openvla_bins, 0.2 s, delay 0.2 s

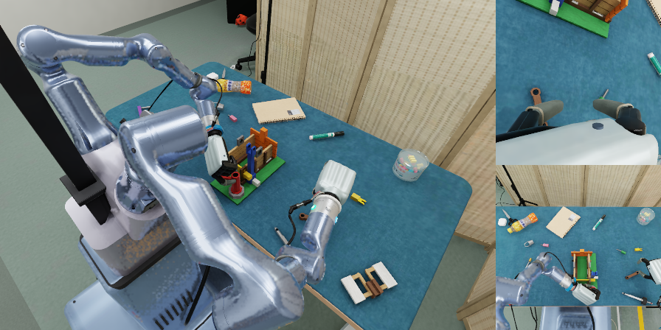R 202 47 795, -16 16 97, 47 -85 22, 35, tips -6 68 134, -4 125 141, -12 86 85, -30 85 81, -49 91 78. L -41 37 899, 65 58 50, -13 73 -68, 25, tips -8 70 134, -6 120 141, 5 86 86, 23 87 81, 41 93 79. Camera 780, 0 -68 -73

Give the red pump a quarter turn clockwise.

128 128 128 128 128 128 100 128 128 128 128 128 128 128 128 128 128 128 128 128 128 128 128 128 129 128 128 128 101 128 126 129 128 130 129 128 128 128 128 128 128 128 128 128
